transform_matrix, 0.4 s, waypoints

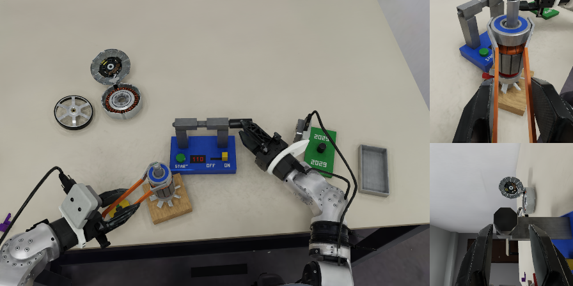R 404 -118 98, 89 46 -2, -1 -2 -100, 35. L 302 124 119, 41 -84 -36, -90 -43 0, 30. Camera 60 31 687, 48 -12 -87, -25 -97 0
right matrix: 0.465 -0.009 0.885 0.404 -0.885 -0.016 0.465 -0.118 0.010 -1.000 -0.016 0.098; gripper: 0.035
left matrix: 0.154 -0.901 0.406 0.302 -0.323 -0.434 -0.841 0.124 0.934 -0.001 -0.358 0.119; gripper: 0.030

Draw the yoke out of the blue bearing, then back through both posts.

right matrix: 0.464 0.001 0.886 0.392 -0.886 0.000 0.464 -0.123 0.000 -1.000 0.001 0.103; gripper: 0.036
left matrix: 0.163 -0.902 0.399 0.302 -0.319 -0.431 -0.844 0.124 0.933 0.010 -0.359 0.119; gripper: 0.000
